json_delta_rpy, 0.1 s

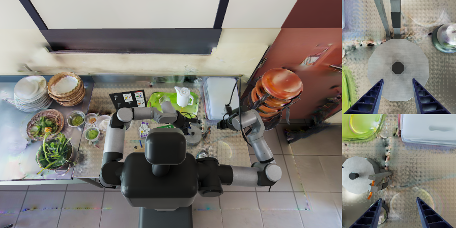R 326 -376 207, 34 17 -93, 11 -98 -14, 56. L 339 -186 108, -7 -56 -83, -99 13 0, 47. Camera -162 -31 1309, 47 -2 -88, -1 -100 2

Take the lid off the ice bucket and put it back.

{"left": {"position": {"x": 0.8, "y": -3.3, "z": -4.0}, "grip": 0.44}}
